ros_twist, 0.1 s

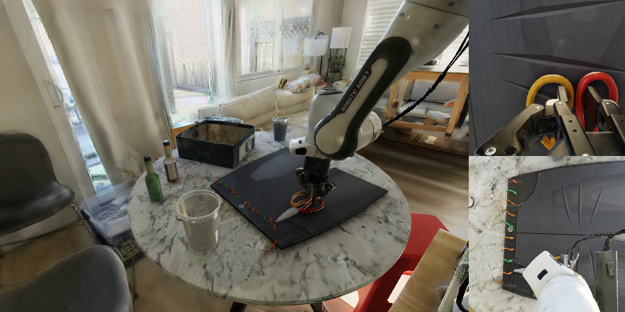R 448 -45 41, 2 0 -100, -100 1 -2, 26. Camera 112 516 515, 72 -53 -45, -61 -79 -3

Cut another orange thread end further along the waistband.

twist: {linear: {x: -0.004, y: 0.008, z: -0.008}, angular: {x: 0.00, y: 0.00, z: 0.00}}
gripper: {position: 0.000}
